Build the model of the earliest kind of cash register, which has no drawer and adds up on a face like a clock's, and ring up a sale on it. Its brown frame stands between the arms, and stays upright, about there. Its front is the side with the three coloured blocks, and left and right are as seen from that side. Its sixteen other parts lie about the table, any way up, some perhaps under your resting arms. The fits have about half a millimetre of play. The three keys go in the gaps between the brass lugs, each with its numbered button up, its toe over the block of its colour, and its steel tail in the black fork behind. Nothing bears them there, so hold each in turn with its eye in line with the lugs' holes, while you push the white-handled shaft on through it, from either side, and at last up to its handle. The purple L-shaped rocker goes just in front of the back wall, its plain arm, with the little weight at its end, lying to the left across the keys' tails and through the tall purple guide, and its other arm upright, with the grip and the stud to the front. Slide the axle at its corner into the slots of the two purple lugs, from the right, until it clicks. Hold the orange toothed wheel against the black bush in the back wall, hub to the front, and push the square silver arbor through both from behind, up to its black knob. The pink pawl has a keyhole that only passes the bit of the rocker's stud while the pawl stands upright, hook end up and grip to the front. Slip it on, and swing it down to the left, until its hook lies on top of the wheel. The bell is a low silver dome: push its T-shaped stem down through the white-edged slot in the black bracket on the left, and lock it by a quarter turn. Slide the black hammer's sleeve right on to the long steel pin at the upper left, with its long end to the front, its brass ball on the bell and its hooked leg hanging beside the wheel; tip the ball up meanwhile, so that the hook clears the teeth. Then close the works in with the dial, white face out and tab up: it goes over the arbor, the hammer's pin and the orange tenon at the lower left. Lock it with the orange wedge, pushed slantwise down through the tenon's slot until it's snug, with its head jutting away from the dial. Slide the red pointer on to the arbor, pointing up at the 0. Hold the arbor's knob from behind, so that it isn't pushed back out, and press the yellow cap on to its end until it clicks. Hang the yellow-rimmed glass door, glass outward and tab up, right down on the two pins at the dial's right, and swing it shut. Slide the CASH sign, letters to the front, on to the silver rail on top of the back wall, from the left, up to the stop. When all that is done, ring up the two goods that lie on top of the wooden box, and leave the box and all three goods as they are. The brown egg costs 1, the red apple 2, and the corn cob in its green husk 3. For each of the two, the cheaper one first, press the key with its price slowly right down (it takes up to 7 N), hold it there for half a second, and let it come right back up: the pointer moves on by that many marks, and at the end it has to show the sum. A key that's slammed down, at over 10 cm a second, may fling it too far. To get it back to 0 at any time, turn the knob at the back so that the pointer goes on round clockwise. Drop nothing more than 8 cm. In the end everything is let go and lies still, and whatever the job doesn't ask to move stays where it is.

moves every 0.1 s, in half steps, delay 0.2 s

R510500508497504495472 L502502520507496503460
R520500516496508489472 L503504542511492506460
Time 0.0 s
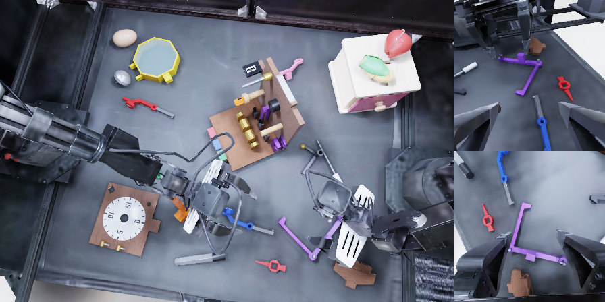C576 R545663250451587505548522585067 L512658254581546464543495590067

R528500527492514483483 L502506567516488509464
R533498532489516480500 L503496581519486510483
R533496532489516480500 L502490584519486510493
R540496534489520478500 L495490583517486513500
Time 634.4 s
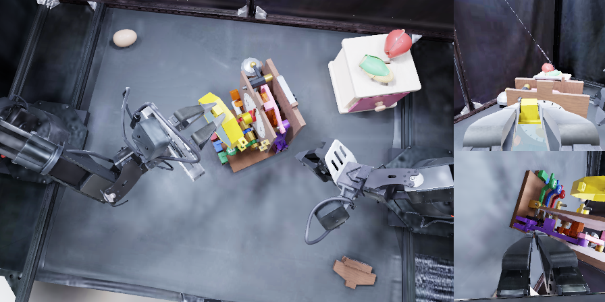C576 R537653284437570534444429543000 L499625301580504560440494580017

L520488498
L521488502
L522490506
L519486502
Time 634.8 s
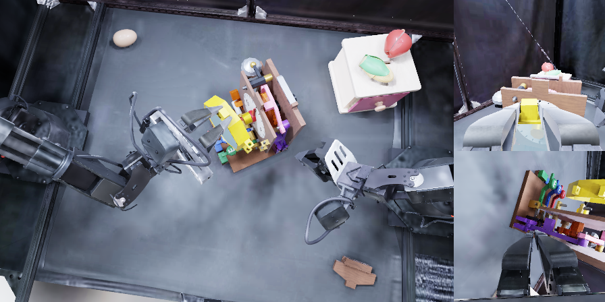C576 R537653284437570534444429543000 L501626301579504562439495579017

L514484499
L511484496
L510484498
L509486496
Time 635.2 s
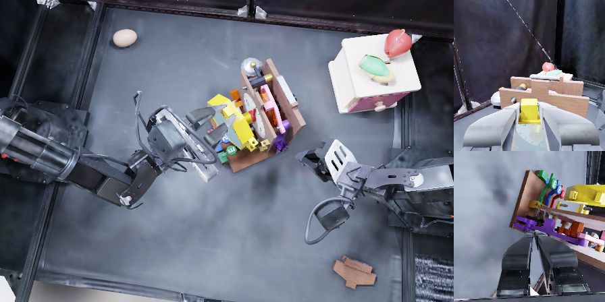C576 R537653284437570534444429543000 L503626302578504562438495578017

L508484498
L508484498
L505486497
L502490500
L500492500
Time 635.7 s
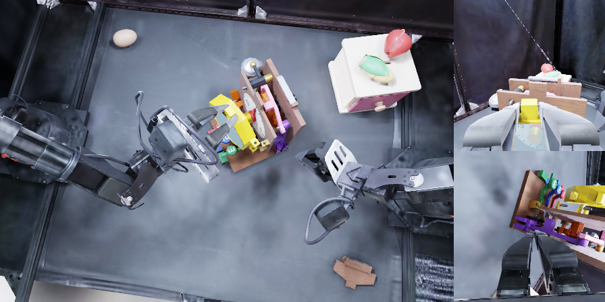C576 R537653284437570534444429543000 L504625301579503562439495579017

L500494500
L500494502
L500496500
L498496502
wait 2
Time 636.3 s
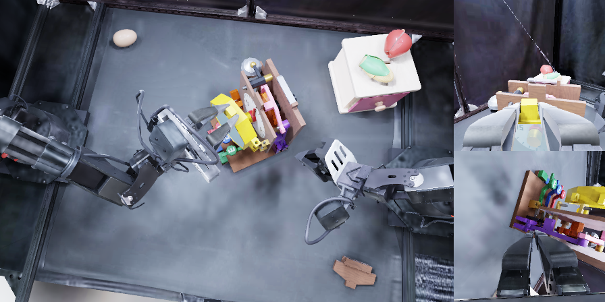C576 R537653284437570534444429543000 L504625301579503561439495579017

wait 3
L506502501
L511502504
L515504503
L517508504
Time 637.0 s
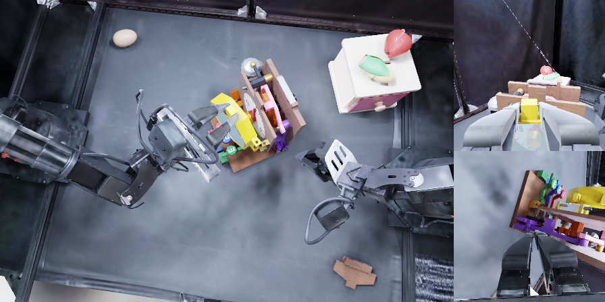C576 R537653284437570534444429543000 L504624301579502561439496579017

L519512502
L519514502500500500490
L515512503
L508512498
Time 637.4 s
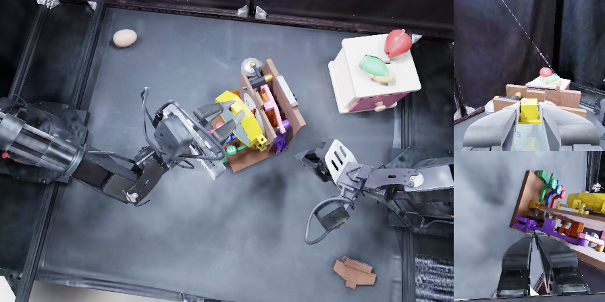C576 R537653284437570534444429543000 L507623302579502561439497579017

L504510499
L502512498
L503510497
L504510499
L502510498
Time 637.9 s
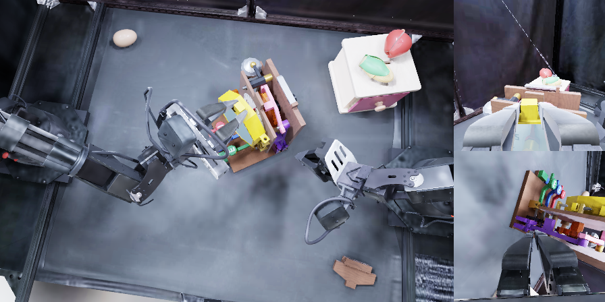C576 R537653284437570534444429543000 L508624303579502562439497579017

L502504500
hold
hold
hold
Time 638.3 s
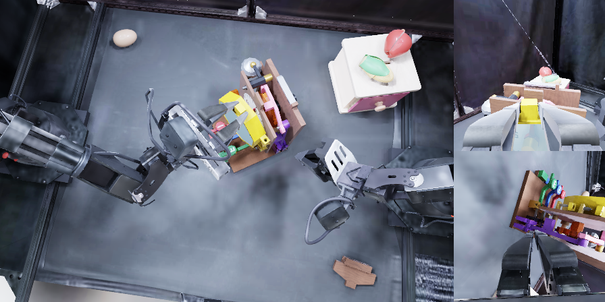C576 R537653284437570534444429543000 L508625302579502561439496579017

L500504500
L500506500
L500508500
L500510500
L498508500
L497508503
L496510501
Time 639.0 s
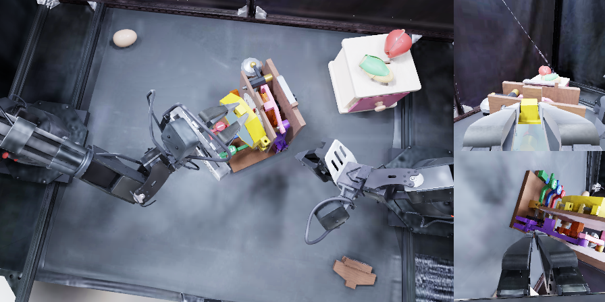C576 R537653284437570534444429543000 L509626302579502561439497579017

L498514500
L498516500
L498518500
L498518498
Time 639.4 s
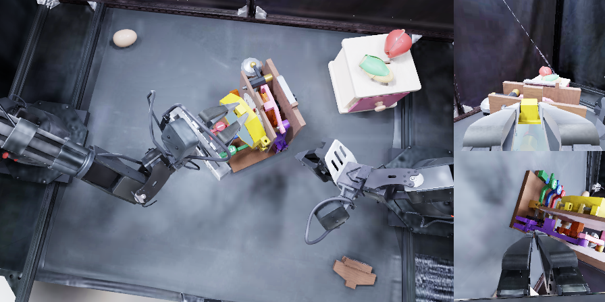C576 R537653284437570534444429543000 L509626303579501562438497579017

L495518497
L495518497
L495516497
L495516497
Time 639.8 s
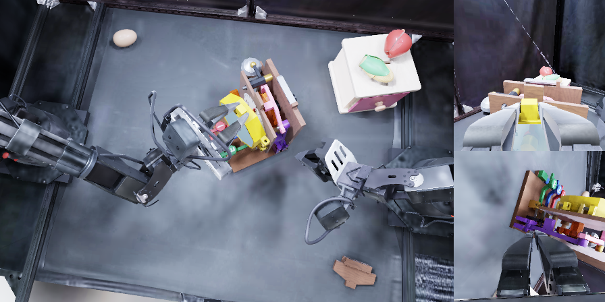C576 R537653284437570534444429543000 L509627303578500562438497578017

L495516497
L496514499
L498512498
L498512498
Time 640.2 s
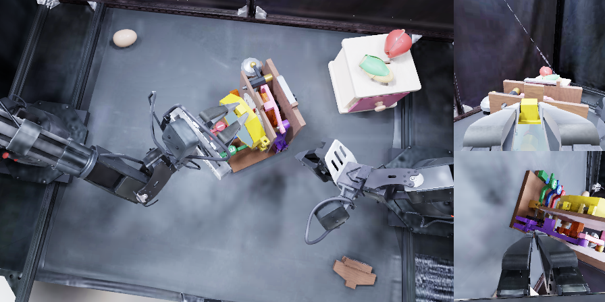C576 R537653284437570534444429543000 L509627303579500562438498579017

L498512500
L500508498
L498510498
L498510498
L500508498
L498508498
L498508498
L498508498
L500508498
L498510498
L498508498
L498510498
L500508498
L500508498
L499508496503500503490
L500508498
L499506496503498505490
L501504496505498503490
L500494498
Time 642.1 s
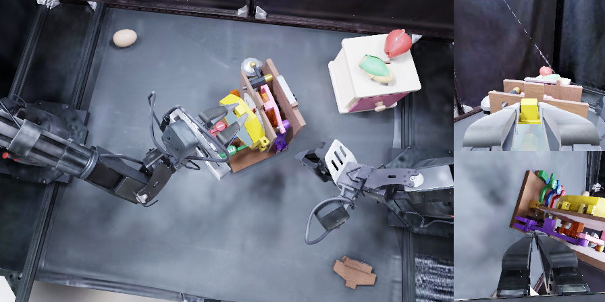C576 R537653284437570534444429543000 L508628303579501562438496579017

L503492495504498501490
L502494498
L503496497
L502500500
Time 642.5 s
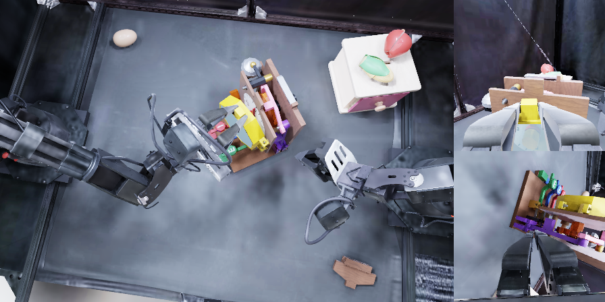C576 R537653284437570534444429543000 L508629302578501563438494578017

L502502500
L502504500
L502504500
L502506500
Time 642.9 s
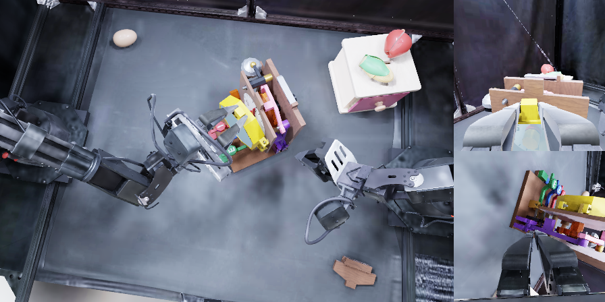C576 R537653284437570534444429543000 L508629302578500563437494578017

L502506500
L502504498
L502502498
L503504497
L502504498
L502504498
L503504497
L502506498
L502504498
L502504500
L502504498
L502504498
L502506498
L502504498
L502506498
L503504497
L506504501500508500490
L509504504500516500490
L511504504500522502490
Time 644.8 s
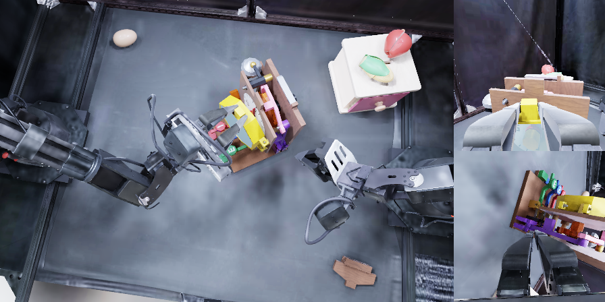C576 R537653284437570534444429543000 L508629303578499563437494578017

L511502504498522502490
L509502504499522504490
L511504504501522504490
L509502504500522502490
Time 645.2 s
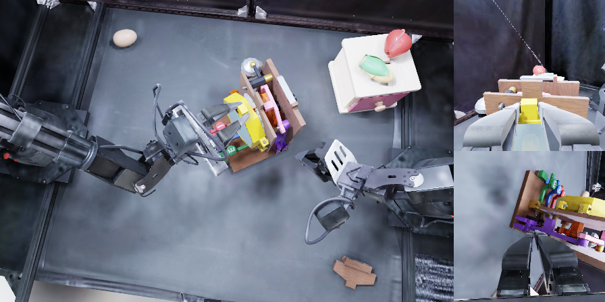C576 R537653284437570534444429543000 L510629304584499554446494584017

L509500504500522502490
L506502501500514502490
L504502499500506502490
L502502498500502502514
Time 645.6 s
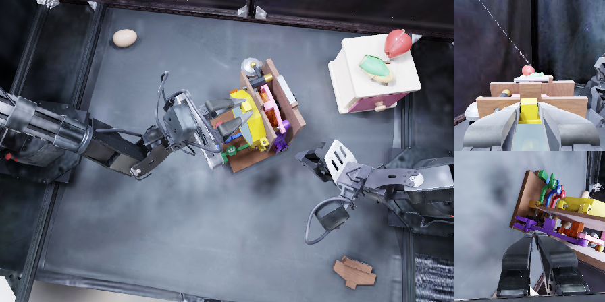C576 R537653284437570534444429543000 L512629305590500543457494590017

L502504500500502502512
L502504498500502502509
L499500504
L499500504
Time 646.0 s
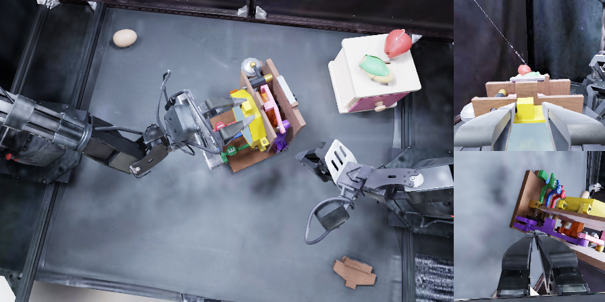C576 R537653284437570534444429543000 L512629304591501540460493591027

L497500507
L499498506
L499500506
L499498504
L499500504
L499498504
L499500504
L499498504
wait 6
R510502490495506503540 L500500500500500500512
R522502481491512504540 L500500498500500500512
